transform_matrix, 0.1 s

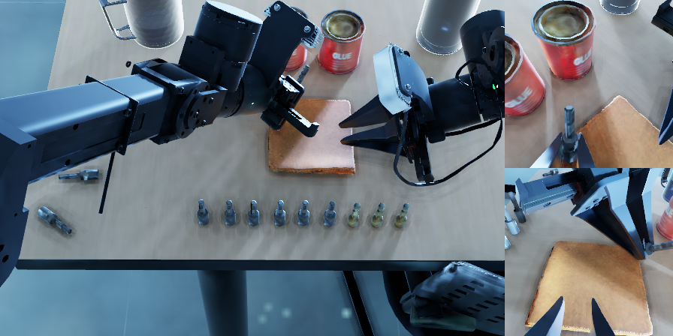R 455 -112 30, -5 91 -42, 100 5 0, 20. L 510 -39 36, 55 -54 -64, -70 -72 0, 12. Camera -6 -11 698, 52 2 -86, 3 -100 0
right matrix: -0.024 0.999 -0.045 0.455 0.416 0.051 0.908 -0.112 0.909 0.003 -0.416 0.030; gripper: 0.020
left matrix: 0.461 -0.697 0.550 0.510 -0.445 -0.718 -0.536 -0.039 0.768 0.002 -0.640 0.036; gripper: 0.012

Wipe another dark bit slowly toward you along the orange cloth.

right matrix: -0.020 0.999 -0.047 0.455 0.416 0.051 0.908 -0.113 0.909 -0.001 -0.417 0.011
left matrix: 0.464 -0.696 0.548 0.510 -0.448 -0.718 -0.533 -0.040 0.764 0.002 -0.645 0.023; gripper: 0.000
